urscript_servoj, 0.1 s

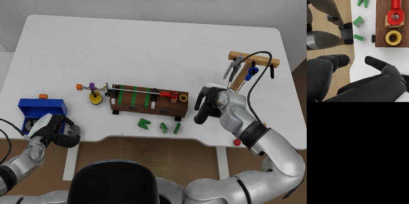R joints -36 -77 45 -19 14 50 35, 307 -216 134, -18 32 -93, 96 -14 -24, 28, tips -10 89 192, -11 134 194, -17 98 120, -37 101 116, -58 102 120. L joints -18 90 -67 -14 -40 13 21, 294 211 34, 24 -53 -82, 90 44 -3, 44, tips -6 73 201, -4 133 205, 5 92 125, 26 97 121, 46 100 126. Camera -22 -13 868, 45 -7 -89, -5 -100 5
servoj([-0.6321, -1.3408, 0.7885, -0.3278, 0.2507, 0.8658, 0.6051]) # right
rq_move(181) # right
set_thumb([-0.010, 0.089, 0.192]) # right
set_index([-0.011, 0.134, 0.194]) # right
set_middle([-0.017, 0.098, 0.120]) # right
set_ring([-0.037, 0.101, 0.116]) # right
set_little([-0.058, 0.102, 0.120]) # right
servoj([-0.3167, 1.5720, -1.1627, -0.2479, -0.7044, 0.2334, 0.3742]) # left
rq_move(144) # left
set_thumb([-0.006, 0.073, 0.201]) # left
set_index([-0.004, 0.133, 0.205]) # left
set_middle([0.005, 0.092, 0.125]) # left
set_ring([0.026, 0.097, 0.121]) # left
set_little([0.046, 0.100, 0.126]) # left

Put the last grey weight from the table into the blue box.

rq_move(168) # right
set_index([-0.011, 0.133, 0.194]) # right
servoj([-0.3165, 1.5815, -1.1417, -0.1153, -0.7546, 0.1755, 0.3366]) # left
rq_move(171) # left
set_little([0.046, 0.101, 0.126]) # left
